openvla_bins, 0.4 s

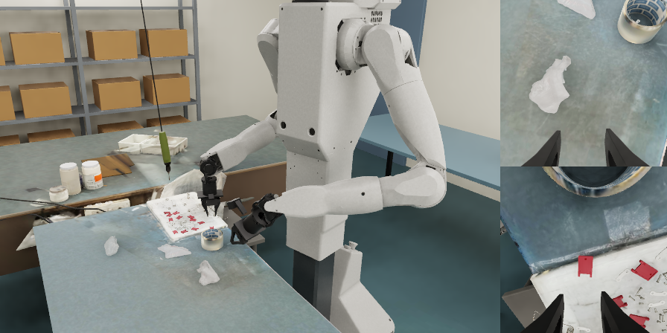R -159 193 1807, 4 94 34, -99 9 -14, 29. L -45 239 1452, -52 56 65, 64 -26 73, 34. Base. Head -55 55. Camera 882, 0 -94 -34

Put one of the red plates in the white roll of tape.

127 139 142 131 137 132 86 128 128 128 128 128 128 98 128 128 128 128 128
